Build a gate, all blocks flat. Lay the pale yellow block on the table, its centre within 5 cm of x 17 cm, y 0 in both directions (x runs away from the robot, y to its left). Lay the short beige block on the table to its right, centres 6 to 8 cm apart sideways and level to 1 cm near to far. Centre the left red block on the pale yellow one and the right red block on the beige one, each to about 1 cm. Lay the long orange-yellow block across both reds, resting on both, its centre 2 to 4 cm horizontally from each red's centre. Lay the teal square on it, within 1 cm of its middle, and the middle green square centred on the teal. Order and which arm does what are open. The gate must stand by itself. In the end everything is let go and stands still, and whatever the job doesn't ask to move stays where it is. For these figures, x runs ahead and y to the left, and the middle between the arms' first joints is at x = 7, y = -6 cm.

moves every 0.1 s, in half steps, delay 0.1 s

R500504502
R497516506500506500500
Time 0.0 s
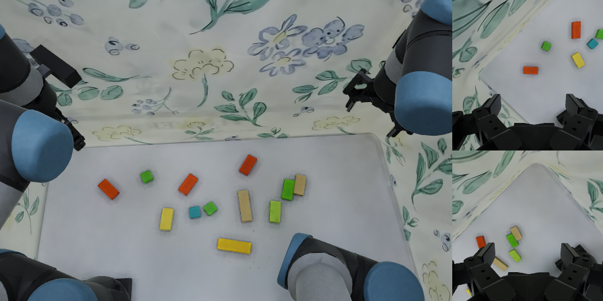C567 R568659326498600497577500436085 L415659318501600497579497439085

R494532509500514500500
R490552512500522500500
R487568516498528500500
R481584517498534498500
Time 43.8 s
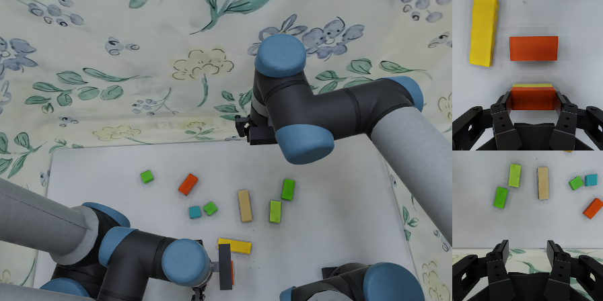C567 R516683328500600500400500494050 L479730257500600500506500400054

L500500502500500500526
L500498500500500500526
L500494500500500500520
L502486500500500500508
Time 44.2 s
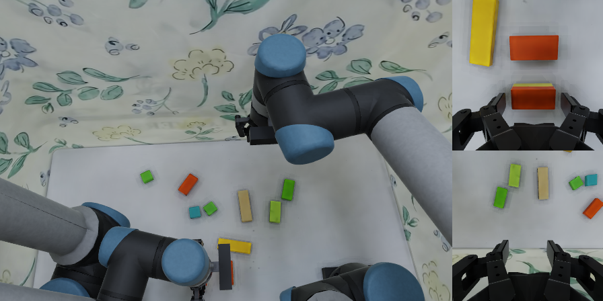C567 R516683328500600500400500494050 L478730257500600500506500400080

L502478500
L502474500
L502474500
L502482500
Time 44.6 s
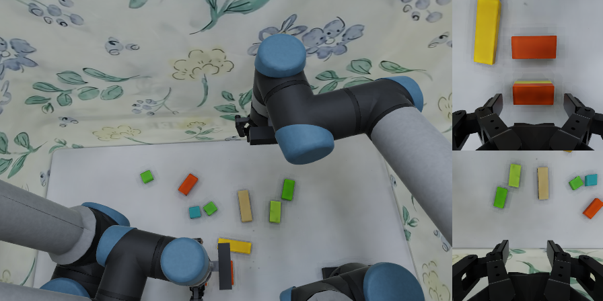C567 R516683328500600500400500494050 L478726257500600500505500400080

L502490500
hold
hold
hold
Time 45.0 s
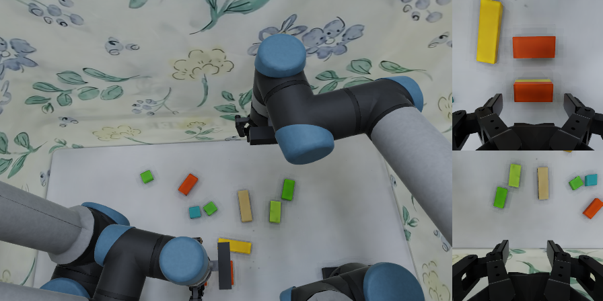C567 R516683328500600500400500494050 L478725258500600500505500400080

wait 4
L512498502
L542492516500508500500
L581490535500518500500
L609496559500526500500
L617510573500526500500
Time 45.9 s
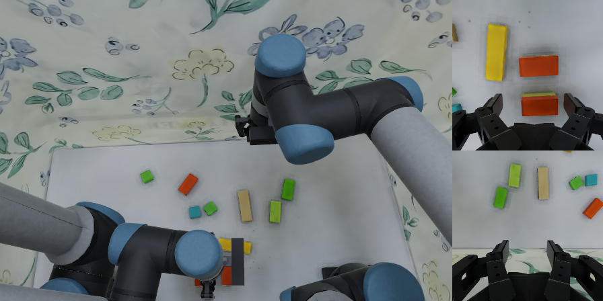C567 R516683328500600500400500494050 L490723263500600500497500400080

L602522576500522500500
L569522558500516500500
L531514530500508500500
L507504507
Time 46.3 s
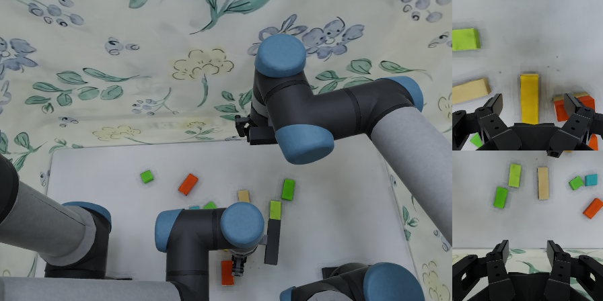C567 R516683328500600500400500494050 L504727274500600500485500401080

hold
hold
hold
L500508500500500500470
L500514500500500500470
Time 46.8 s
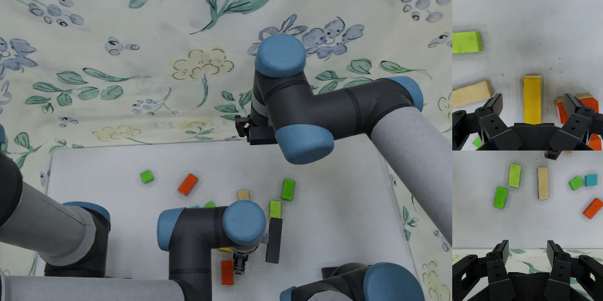C567 R516683328500600500400500494050 L505727274500600500485500401079

L500518502500500500471
L498518502500500502487
L498522502
L496526499
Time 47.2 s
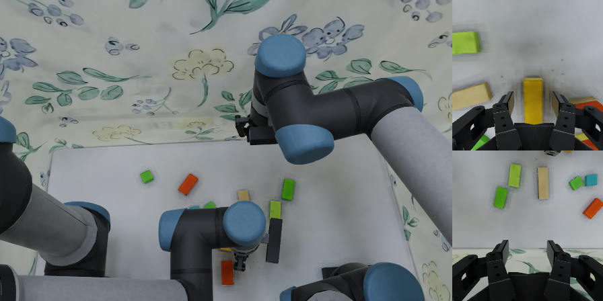C567 R516683328500600500400500494050 L505730274500600500485500401051

L498520500
L498514500
L498512500
L498508500500500500460
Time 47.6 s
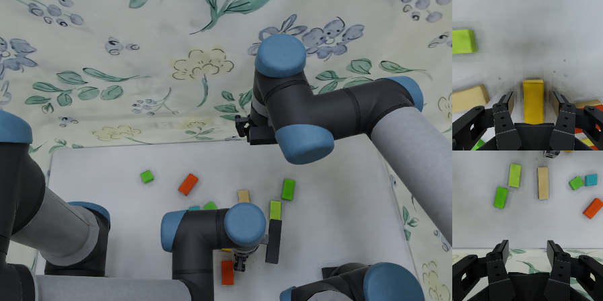C567 R516683328500600500400500494050 L505732274500600500485500401051

L496504499500500500460
L498500500500500500460
L498500500500500500466
L498498500500500500474
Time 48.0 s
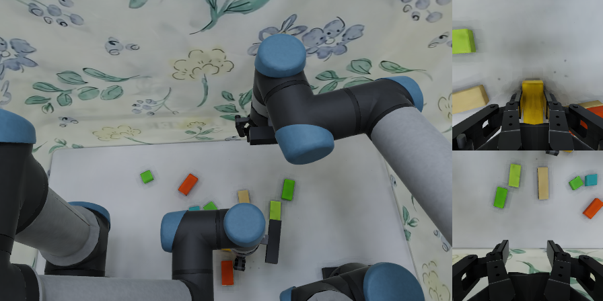C567 R516683328500600500400500494050 L505733274500600500485500401026

L498496500500500500474
L498486500500500500474
L498478500
L500470500
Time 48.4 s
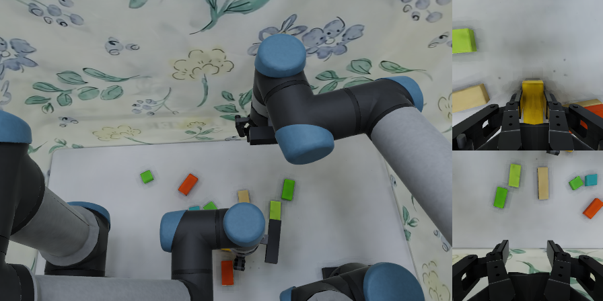C567 R516683328500600500400500494050 L504731274500600500485500401026

L500470500
L500470500
L500470500
L502480500
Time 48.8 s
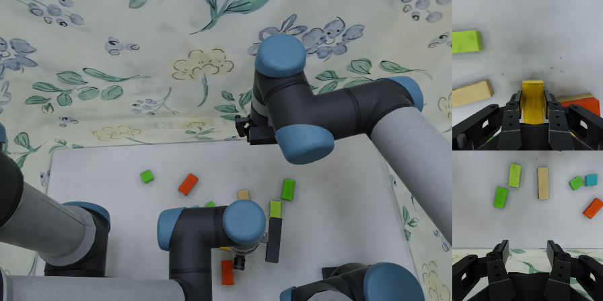C567 R516683328500600500400500494050 L504726274500600500485500401026

L502490500
hold
hold
L496498491500498500490
L484492468500492500490
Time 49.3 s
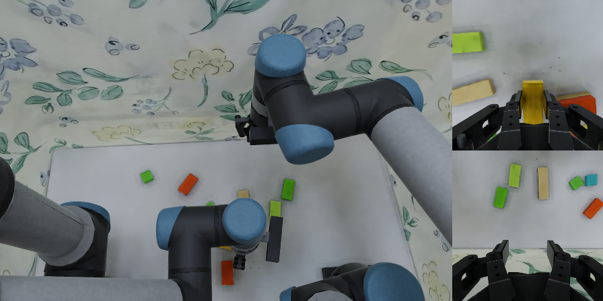C567 R516683328500600500400500494050 L504724274500600500486500401026

L464486442500484500490
L449482425500478500490
L443486426500476500490
L446492439500480500490
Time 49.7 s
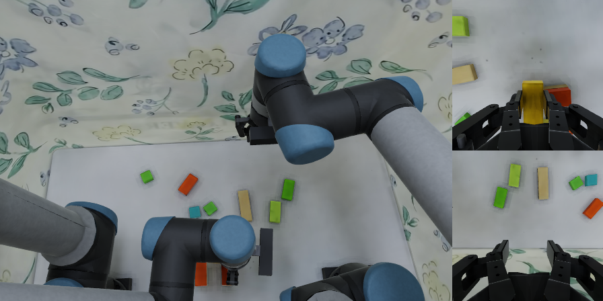C567 R516683328500600500400500494050 L497721263500600500498500400026

L461498460500486502490
L479500482
L493502495
hold
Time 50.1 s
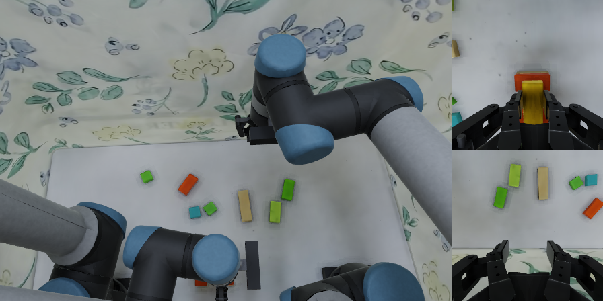C567 R516683328500600500400500494050 L492721258500600500504500400026

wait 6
L500506500
L500512500
L500518500
L500518502
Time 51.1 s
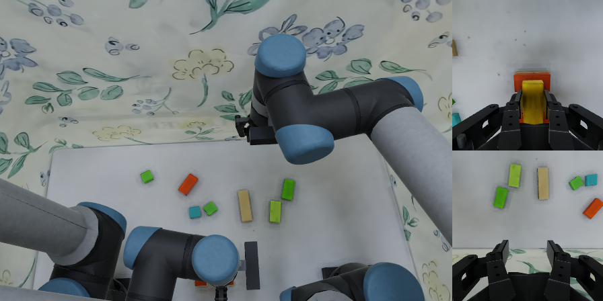C567 R516683328500600500400500494050 L492723258500600500504500400026

L500516502
L500512502
L500508500
L500506500
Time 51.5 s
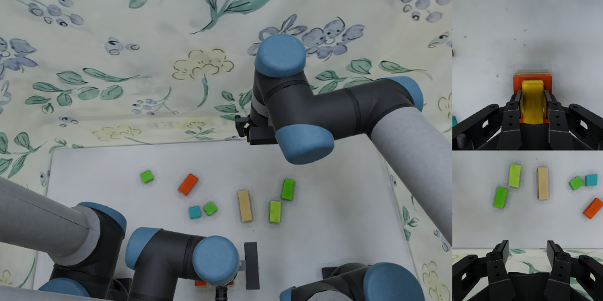C567 R516683328500600500400500494050 L492725258500600500504500400026

L500502500500500500524
L500500500500500500524
L500498500500500500524
L500496500500500500517
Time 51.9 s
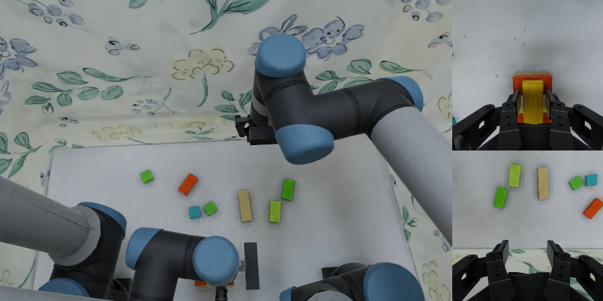C567 R516683328500600500400500494050 L492725258500600500504500400046

L502484500500500500505
L502472500
L502464500
L502466500
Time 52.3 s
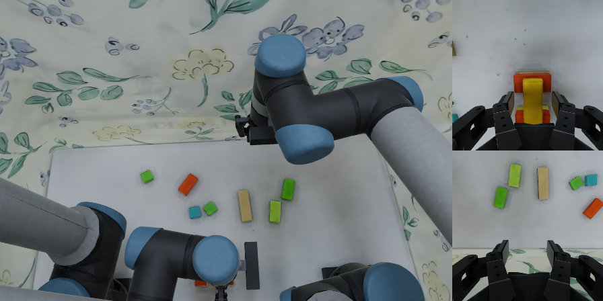C567 R516683328500600500400500494050 L492722258499600500504500400050

L502478500
L504488501
L502496500
hold
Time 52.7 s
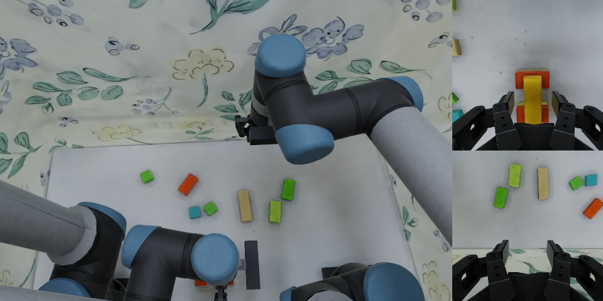C567 R516683328500600500400500494050 L492719258499600500504500400050

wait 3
L500500512
L492506543500496498500
L480514584500492498500
L463522619500488500500
L446528638500486502500
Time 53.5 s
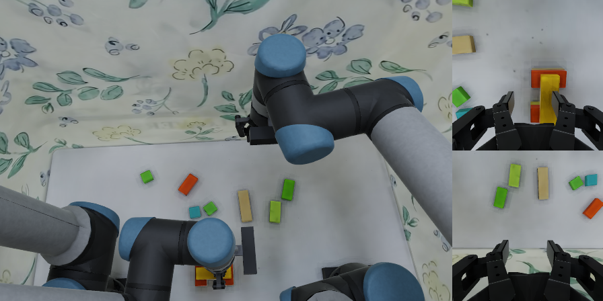C567 R516683328500600500400500494050 L489721270500600500508500400050

L429530639500484500500
L422528626500484500500
L426522600500488500500
L447516565500492500500
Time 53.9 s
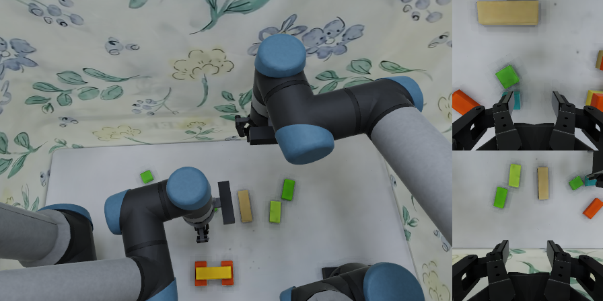C567 R516683328500600500400500494050 L476726293500600500517500401050

L476508530
L495504507
hold
hold
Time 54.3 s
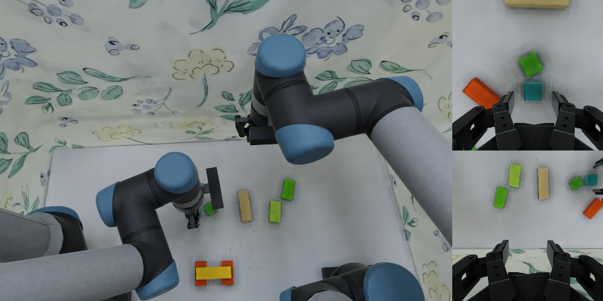C567 R516683328500600500400500494050 L473727297500600500519500402050

hold
L500512500
L502520500
L500520500
L500518500
L498518500
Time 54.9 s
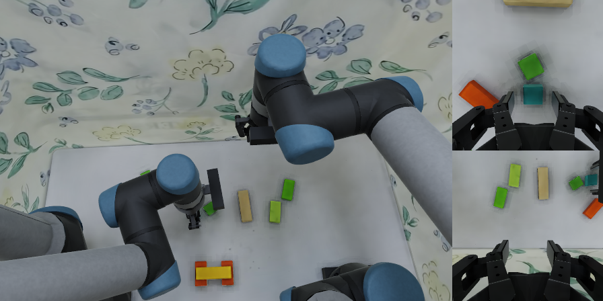C567 R516683328500600500400500494050 L473729297501600500519500402050

L498520500
L498516500
L498514500
L498508500500500502460
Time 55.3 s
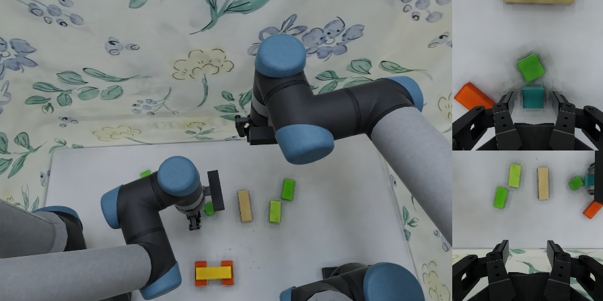C567 R516683328500600500400500494050 L473732297501600500519500402050

L498504500500500502460
L498500500500500500460
L500498500500500500466
L500496500500500500473
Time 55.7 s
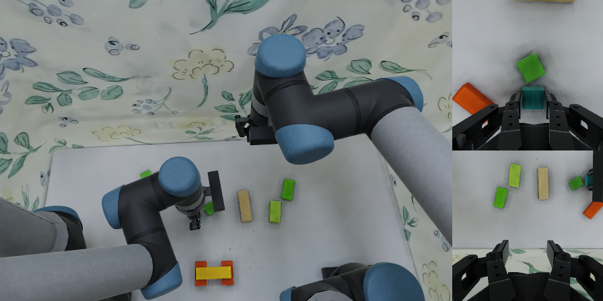C567 R516683328500600500400500494050 L473733297500600500519500402027

L500494500500500500473
L500484500502500500473
L500476500
L500468500
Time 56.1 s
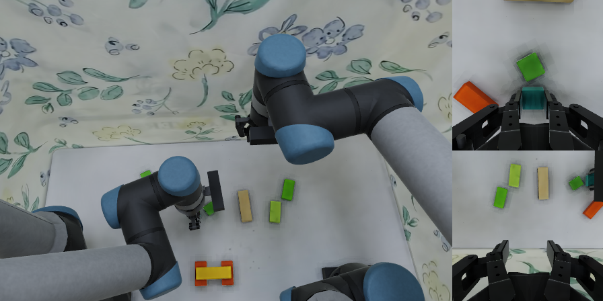C567 R516683328500600500400500494050 L473731297499600500519500402027

L502470500
L502480500
L502490500
hold
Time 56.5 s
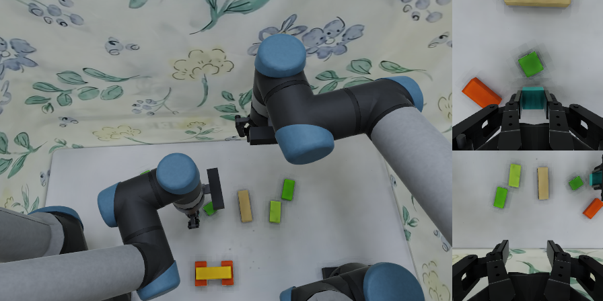C567 R516683328500600500400500494050 L473727297499600500519500402027

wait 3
L508496491
L524490470500504500490
L542482437500508500490
L555476404500512500490
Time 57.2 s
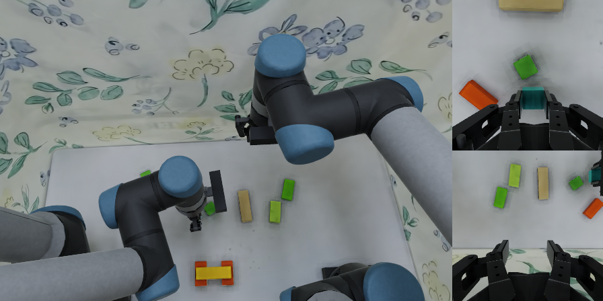C567 R516683328500600500400500494050 L476725292499600500517500401027

L557472382500512500490
L549472371500514500490
L534474372500512500490
L522478384500512500490
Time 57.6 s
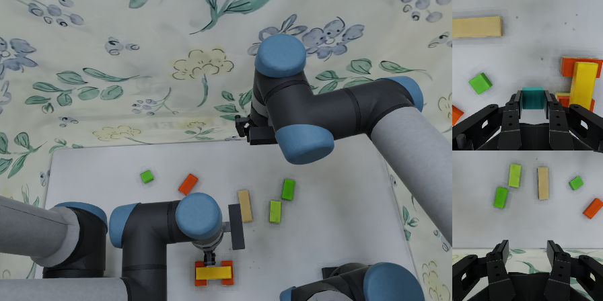C567 R516683328500600500400500494050 L486720270500600500508500400027

L509482406500510500490
L503490440500506500490
L499496473
L497502495
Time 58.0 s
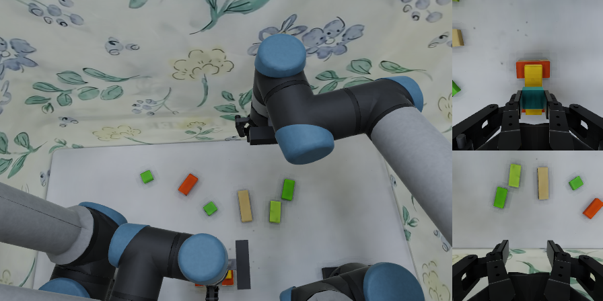C567 R516683328500600500400500494050 L488717257500600500504500400027

L496502501
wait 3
L500508500
L500514502
L500518502
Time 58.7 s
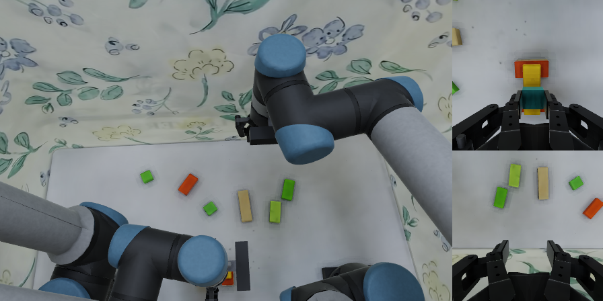C567 R516683328500600500400500494050 L487719257500600500504500400027

L497518504
L498516502
L498514502
L500510500
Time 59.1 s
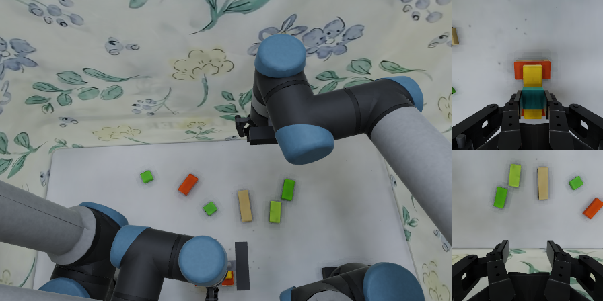C567 R516683328500600500400500494050 L487721258500600500504500400027

L500506500
L500502500500500500524
L498500500500500500524
L498498500500500500524
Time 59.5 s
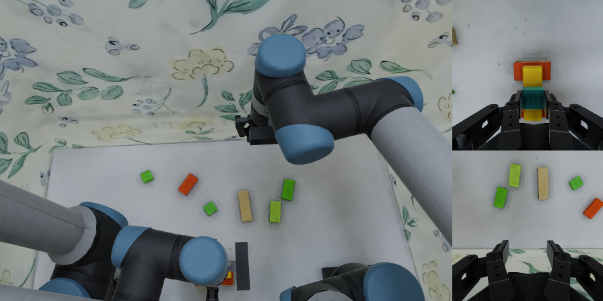C567 R516683328500600500400500494050 L487722257500600500504500400034

L498496500500500500517
L500486500500500500505
L502474500
L502466500
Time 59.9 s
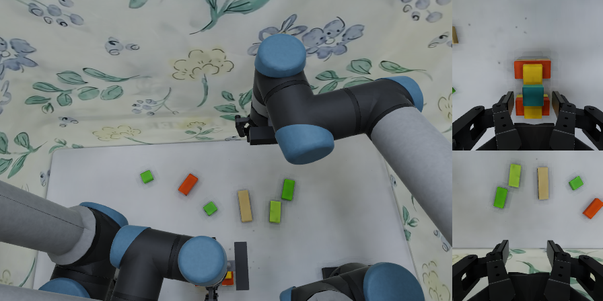C567 R516683328500600500400500494050 L487720258500600500504500400051

L502466500
L502478500
L502488500
hold
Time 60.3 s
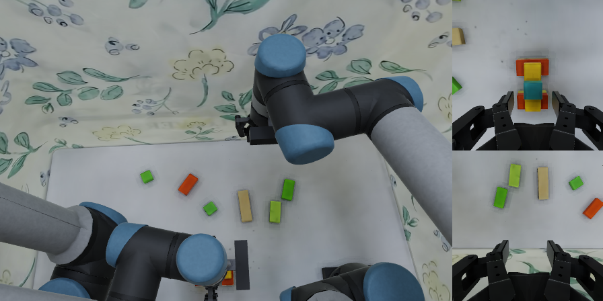C567 R516683328500600500400500494050 L487716258500600500504500400051

hold
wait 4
L504502509500496500500
L509508536500482500500
L512516576500464500500
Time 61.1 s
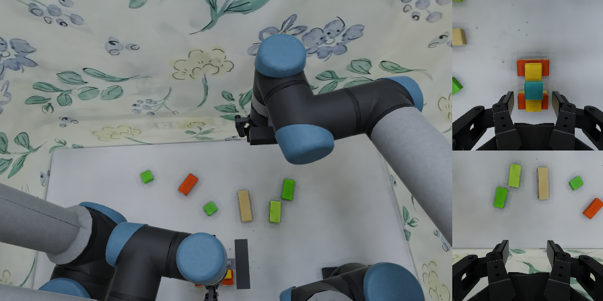C567 R516683328500600500400500494050 L488716259500600500507500400051

L509526614500448500500
L500534640500440500500
L488542652500438500500
L475544646498442500500
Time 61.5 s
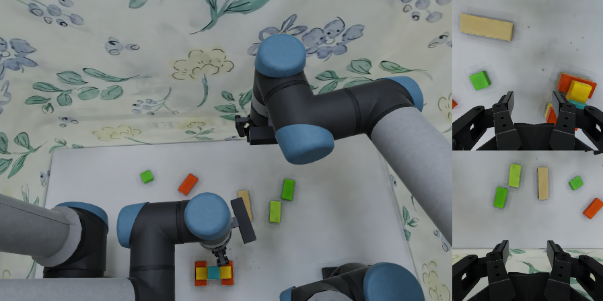C567 R516683328500600500400500494050 L488721283500600500541500409051

L467540620498452500500
L473528580500468500500
L485514536500486500500
L496506509
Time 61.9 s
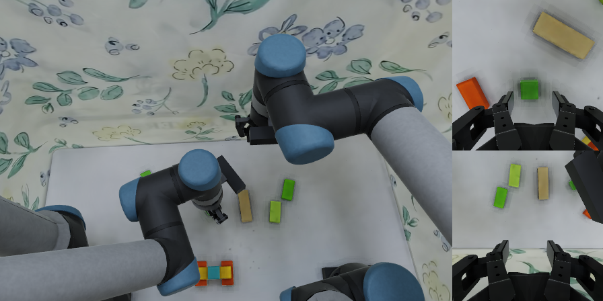C567 R516683328500600500400500494050 L483727299500600500561500420051

hold
hold
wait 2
L500510500
L500520502
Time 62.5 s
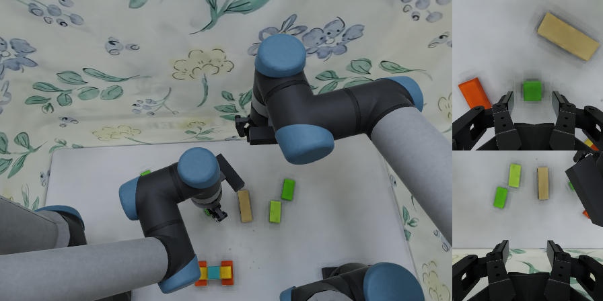C567 R516683328500600500400500494050 L483727299500600500560500420051

L500520502
L500520500
L498518500
L498520500
